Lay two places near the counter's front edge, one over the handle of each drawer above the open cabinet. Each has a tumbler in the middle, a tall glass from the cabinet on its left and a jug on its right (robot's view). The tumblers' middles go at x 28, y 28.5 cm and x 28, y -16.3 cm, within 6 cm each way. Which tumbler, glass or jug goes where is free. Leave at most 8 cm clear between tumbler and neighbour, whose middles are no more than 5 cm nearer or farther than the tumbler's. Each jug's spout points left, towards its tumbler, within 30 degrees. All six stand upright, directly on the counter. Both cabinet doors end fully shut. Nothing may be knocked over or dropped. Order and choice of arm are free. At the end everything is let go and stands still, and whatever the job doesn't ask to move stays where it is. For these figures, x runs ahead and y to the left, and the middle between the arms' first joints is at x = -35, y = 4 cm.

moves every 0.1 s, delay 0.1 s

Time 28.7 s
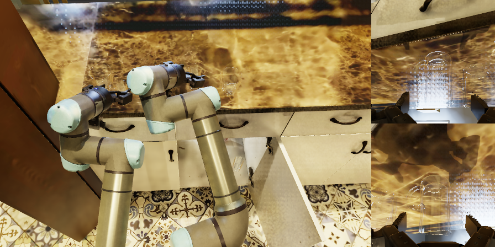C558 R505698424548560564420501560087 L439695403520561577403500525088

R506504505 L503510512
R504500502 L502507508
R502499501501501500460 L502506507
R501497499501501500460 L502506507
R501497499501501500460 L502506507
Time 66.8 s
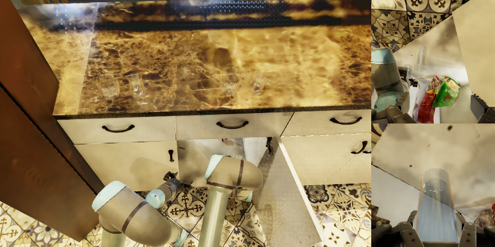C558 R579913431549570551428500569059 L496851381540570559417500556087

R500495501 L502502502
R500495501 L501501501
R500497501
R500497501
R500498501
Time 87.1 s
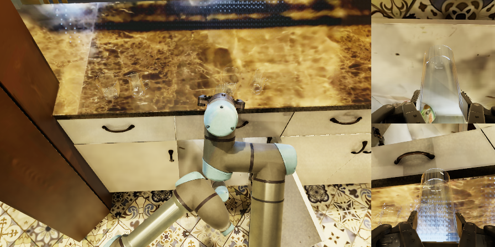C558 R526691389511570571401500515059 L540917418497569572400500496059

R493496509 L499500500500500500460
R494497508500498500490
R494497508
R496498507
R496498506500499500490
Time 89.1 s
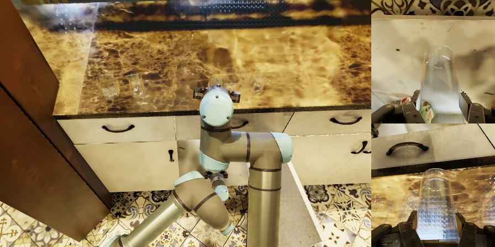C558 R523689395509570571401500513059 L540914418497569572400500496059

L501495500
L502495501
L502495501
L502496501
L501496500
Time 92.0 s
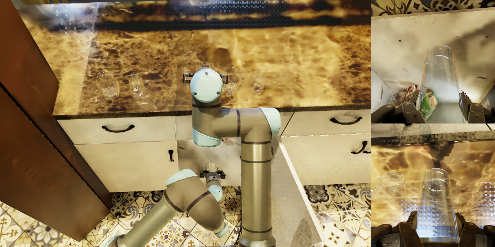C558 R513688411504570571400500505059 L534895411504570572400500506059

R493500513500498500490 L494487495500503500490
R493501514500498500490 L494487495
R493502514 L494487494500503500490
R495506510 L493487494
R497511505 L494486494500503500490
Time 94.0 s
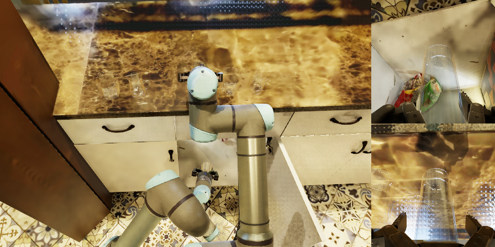C558 R509693416501570571400500501087 L525871402514569571402500519059

R500489488 L493487494500502500490
R500488488 L493486494500503500490
R500488488 L493487494
R500489489 L493487494500502500490
R500490488 L494488494500502500490
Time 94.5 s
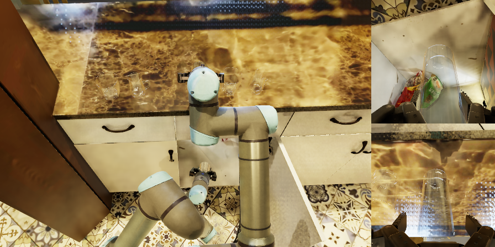C558 R509687411501570571400500501087 L522864399516569570403500522059

R501489488 L494487495499503501490
R502493490 L494490496
R503497493 L495492497
R507504494499500500500 L494492495500501500490
R511507494498500500500 L494489495
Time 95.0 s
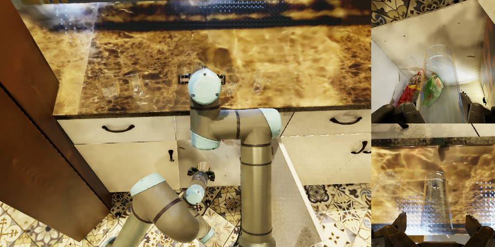C558 R510684406501570571400500501087 L520859397518570569403500525059

R513509494 L493487494500502500490
R513510494497500500500 L493486494500502500490
R513510494 L492487494
R513510494497500500500 L492487494500502500490
R513510494497500500500 L493487495500502500490
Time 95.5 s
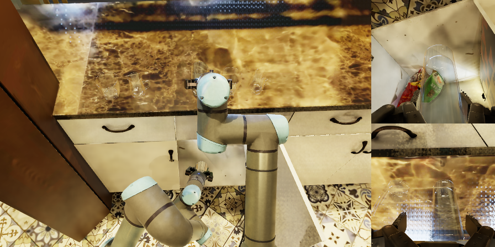C558 R515688403501573569400500501087 L517853395520569569404500528059

R512509494 L493487494500503500490
R512510494497500500491 L493488494
R512509494498500500491 L493488494499502500490
R513509494497499500492 L493487495
R513510494 L493487495500502500490
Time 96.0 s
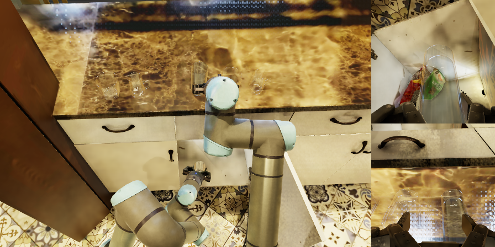C558 R521692401501575566400500501078 L515847392522569568405500531059

R512510494497500500500 L492487494
R512510494 L493487494500502501490
R512509493497500500500 L493487494499502500490
R513509493 L493488495
R512509494497499500465 L492488495500502500490
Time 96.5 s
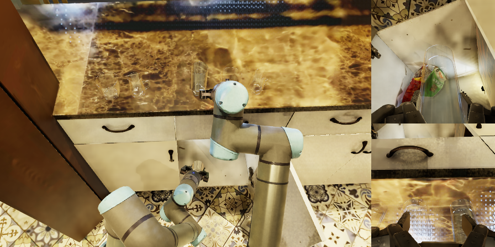C558 R526696398500577563400500501079 L512840390524569568406500533059

R512510494497500500465 L493487495
R512510494497500500466 L493487494500502501490
R513510494498500500481 L493487494
R513510494498500500500 L492488494499502500490
R513510493497500500500 L492488494
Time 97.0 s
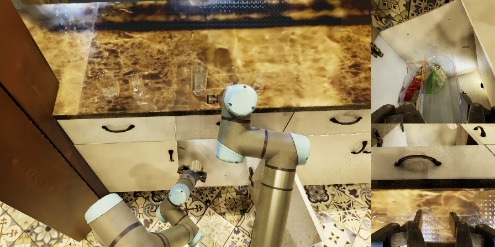C558 R532700395500580560400500500044 L509834388526569567407500536059

R513510493 L492487494500502500490
R512509494497500500500 L493488495
R512509494498500500465 L493488495500502500490
R512509494497499500465 L493488495
R513510494498499500466 L493487494499502500490
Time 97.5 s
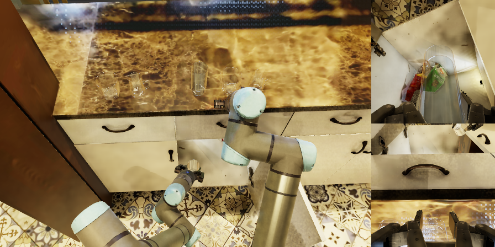C558 R537704392500582557400500500035 L507827386528569567408500538059

R512510494497500500481 L493487495
R512510494498500500495 L492488495500502500490
R513510494497500500500 L492487495
R513510493 L492488494500502500490
R512510494497500500500 L493488495
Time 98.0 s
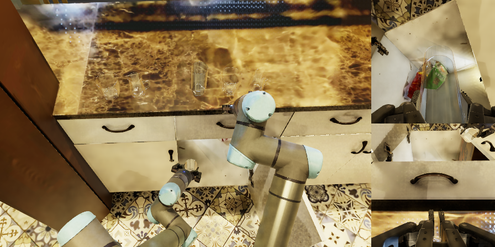C558 R543708389500584554400501500008 L504821383529569566409500540059

R512510494498500500492 L493489495
R512509494497500500492 L493488495500501501490
R513510494497500501492 L493487495
R512510493 L492487495500502500490
R513510494498500500500 L493487495
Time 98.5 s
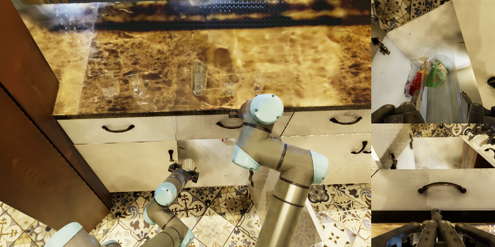C558 R548712386500586551400500500000 L501815381530569565409500542059

R512510493498500500500 L493486495
R513509494497500500500 L493486495499501500490
R512510494 L493487496
R512509494497499500500 L493487496
R512510494 L493487496500501500490
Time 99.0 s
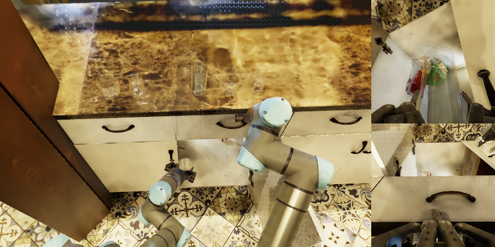C558 R554717383500588548400500499000 L497809379532570564410500544059

R513509493497500500500 L493486496
R513510494 L493486496
R512509493497500500500 L493486496500501500490
R513510494 L493486496
R512510494497499500500 L493487496
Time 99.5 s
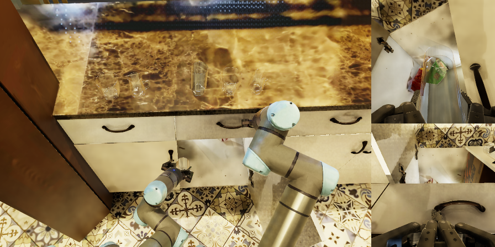C558 R559720380500589545400500499000 L494802377532570564411500545059

R512510494 L493487496
R512509493497500500500 L493487497500501500490
R513510494 L493486497
R513510494497500500500 L493486496
R513511494 L492486496
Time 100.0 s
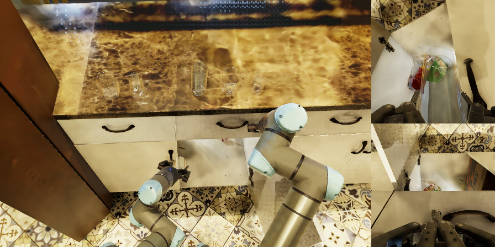C558 R565725377500591542400500499000 L491796375533570564411500546059

R512509493497500500500 L492487496
R513510493 L492486497
R512509494497500500500 L493486496
R512510494 L493487497500501500490
R511509494497500500500 L493487497
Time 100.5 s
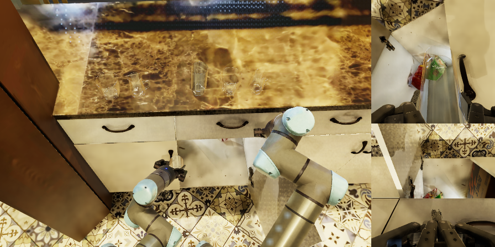C558 R570729374500592539400501498000 L488789373533570564411500546059

R513510494497500501500 L492487497
R513510494497500500500 L492486497
R514510494497500500500 L492486497
R513511494 L493486497
R513510493497499500500 L493486496
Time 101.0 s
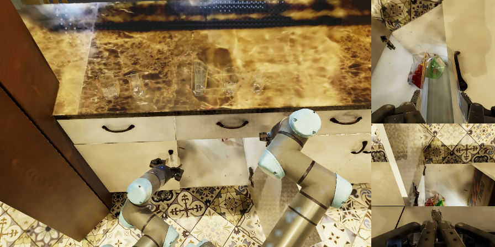C558 R576733372500594535400501498000 L484783372534570563412500547059

R513511494 L493486497
R512509494497500500500 L493487497
R512510494 L493487498
R512509494497500501500 L492487497
R513510493 L492486498
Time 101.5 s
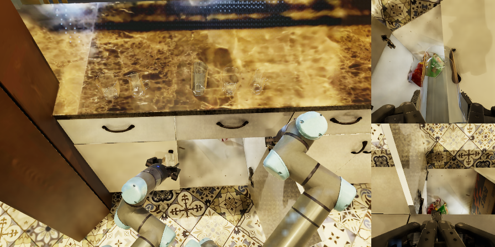C558 R581737369500595531400501498000 L481777370534570563412500547059

R513509494497499500500 L492486497
R513510494 L492486498
R513510494497500500500 L492486497
R513511493 L492486498
R512509494497500500500 L493487498
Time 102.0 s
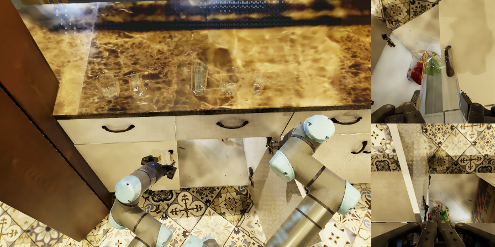C558 R587741366500596528400500497000 L478770369534570563412500547059

R513510494 L493487498
R513509494497500500500 L493487498
R513510493 L492486498500499500490
R512510493497500500500 L492486498
R513510494 L492486498
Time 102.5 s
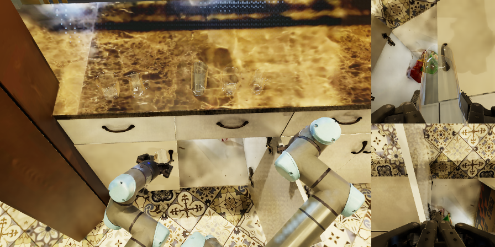C558 R592745363500597525400500497000 L474764368533570564411500546059

R513510494497500500500 L492485499
R514510494 L493486499
R513510494497500501500 L493487498
R512510494497500500500 L493487498500499500490
R512510494497499500500 L492486499
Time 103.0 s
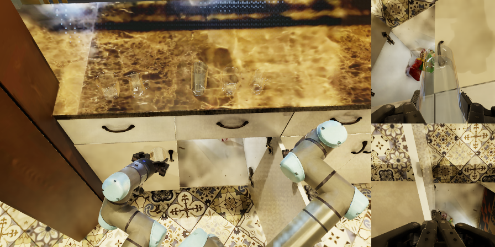C558 R598749360500598521400500497000 L471758367533569564411500546059

R513510493 L492486499
R514511493498500500500 L492486499500499500490
R513511494497500500500 L493486499
R513510494497500500500 L492485499
R513510494497500501500 L491486499500499500490
